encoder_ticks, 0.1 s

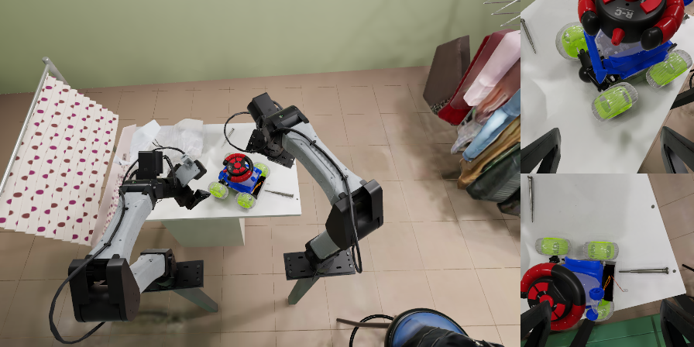R joints 27 83 81 -70 5 52, 281 -102 201, 31 6 -95, -40 -90 -19, 88. L joints -4 60 37 -36 34 44, 241 120 121, 39 -59 -71, -84 -54 -1, 80. Camera -196 -41 941, 49 -3 -87, -8 -100 -1
2355,2997,2971,1248,2104,2636,88,2004,2733,2466,1642,2439,2551,80

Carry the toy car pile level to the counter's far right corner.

2475,2933,2931,1241,2271,2762,88,2037,2841,2578,1529,2467,2711,79
